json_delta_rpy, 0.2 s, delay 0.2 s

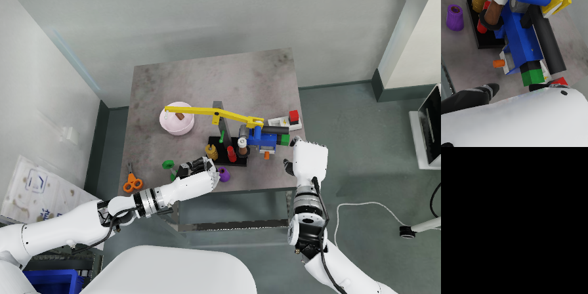R 502 -158 133, 54 56 -63, 84 -32 44, 35, tips -39 122 190, -44 175 208, -50 121 152, -70 125 143, -91 130 136. L 464 65 132, 87 -17 -46, -21 -98 -3, 26, tips 22 97 202, 22 160 213, 33 118 159, 55 122 155, 77 127 151. Camera 123 -129 908, 44 18 -88, 9 -98 -15

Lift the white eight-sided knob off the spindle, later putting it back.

{"right": {"position": {"x": -3.9, "y": 7.9, "z": 3.6}, "rotation": {"roll": -6.5, "pitch": -3.7, "yaw": 0.0}, "grip": 0.43}, "left": {"grip": 0.32}}
